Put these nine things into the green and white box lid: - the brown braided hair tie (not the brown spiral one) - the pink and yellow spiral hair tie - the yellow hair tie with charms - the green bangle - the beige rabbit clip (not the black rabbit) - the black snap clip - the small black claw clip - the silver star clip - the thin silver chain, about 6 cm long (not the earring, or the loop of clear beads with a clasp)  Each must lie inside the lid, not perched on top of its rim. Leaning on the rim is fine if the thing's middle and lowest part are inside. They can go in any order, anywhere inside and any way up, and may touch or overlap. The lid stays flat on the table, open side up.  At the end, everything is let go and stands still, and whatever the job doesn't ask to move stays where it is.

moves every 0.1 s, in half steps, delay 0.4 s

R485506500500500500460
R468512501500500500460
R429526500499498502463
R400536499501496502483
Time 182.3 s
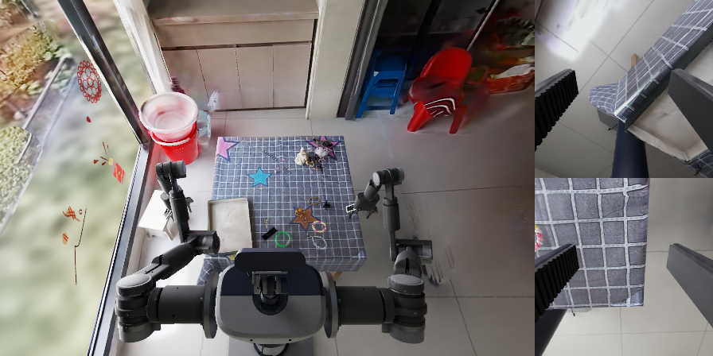C557 R606822404502600499600498498074e629790350 L397813401501600492575505565074e419787358

R378546497
R370552497e429520500
R389558496499496502500e445516494
R420562497
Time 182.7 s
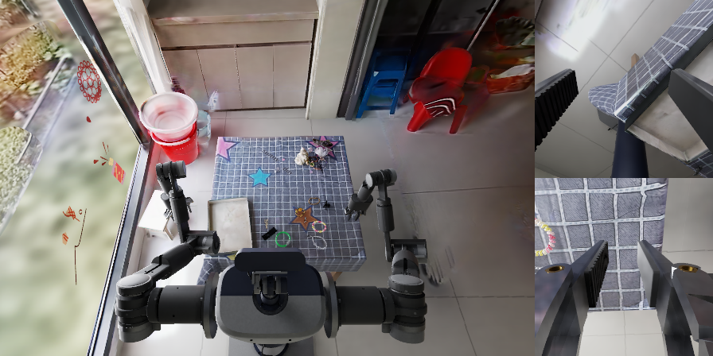C557 R594827405501600500600499498024e622792350 L397813401501600492575505565074e419787358

R457548498
R483534495
R496516499
R498506499
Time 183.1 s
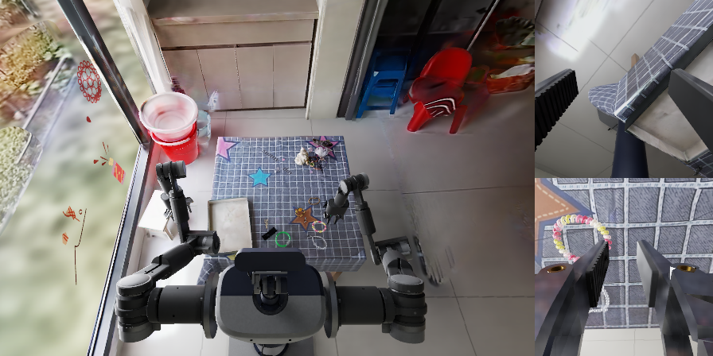C557 R573839405500600500600500499026e612796349 L397813401501600492575505565074e419787358

hold
hold
hold
R500510500
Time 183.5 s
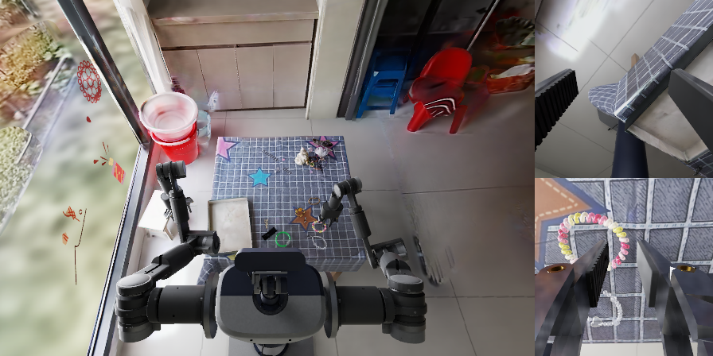C557 R571843404500600500600500499026e610798347 L397813401501600492575505565074e419787358

R502522499
R501524498
R499522498
R501514498
R501508498e513498500
R500504500500498500474e514496502
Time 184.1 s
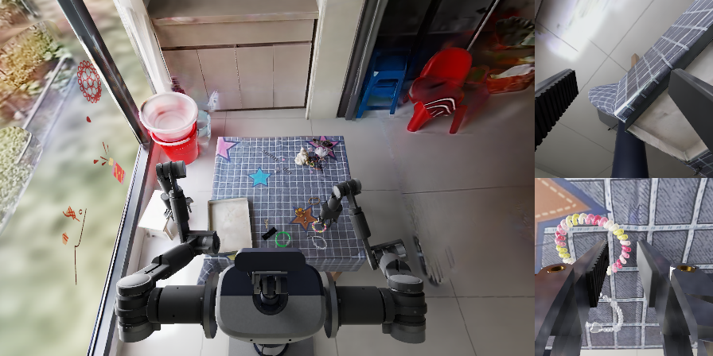C557 R571847405500600500600500499026e610799345 L397813401501600492575505565074e419787358

R504502501500498500474
R499500502500500500484
R500500500500500500493
R498494499500500500493
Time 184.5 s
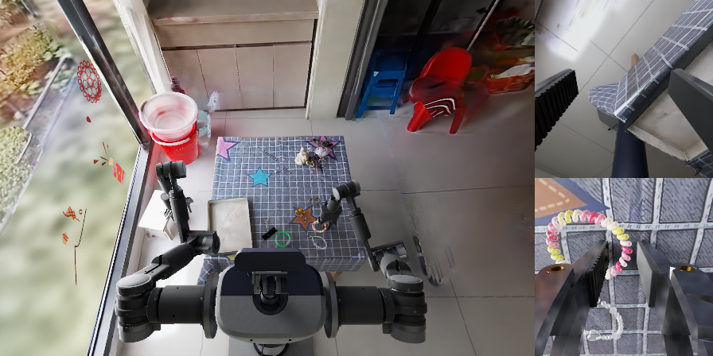C557 R571849404500600500600500500016e611799345 L397813401501600492575505565074e419787358

R500490500500500500493
R499476502
R499462502
R499474504
